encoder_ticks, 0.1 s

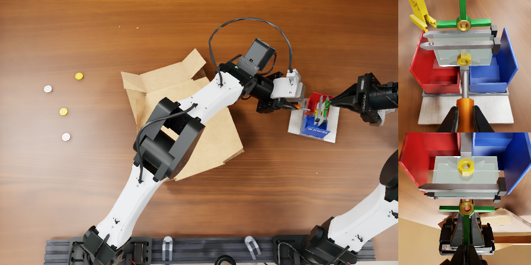R joints -29 113 89 -78 -42 70, 344 -306 133, 18 68 -72, -97 26 0, 4. L joints -39 144 113 -23 52 50, 366 -220 65, -22 -84 -50, -96 27 -3, 13. Camera 29 37 896, 30 -1 -95, -1 -100 0
1720,3337,3057,1161,1566,2849,4,1607,3692,3338,1786,2634,2612,13

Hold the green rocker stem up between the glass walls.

1721,3352,3042,1188,1564,2848,0,1601,3709,3352,1788,2625,2597,0
